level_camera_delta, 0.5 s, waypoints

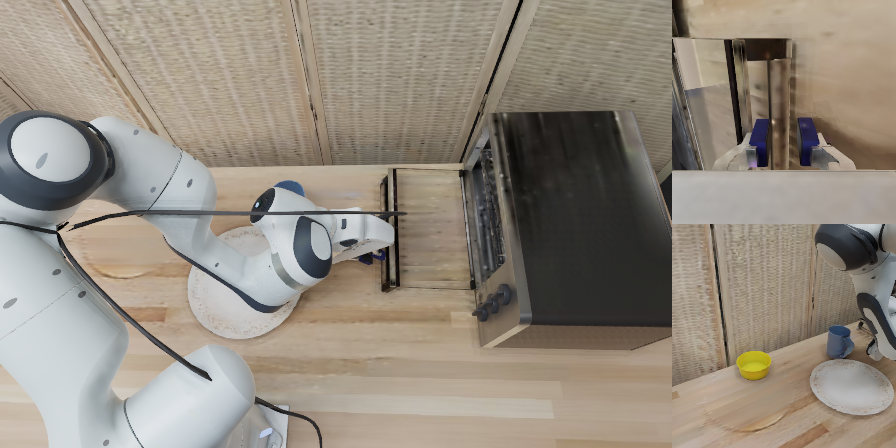R 23 882 357, 64 77 -2, -77 64 2, 22. Camera 919, -6 89 44, 100 6 0

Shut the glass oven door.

R514508500500500500499
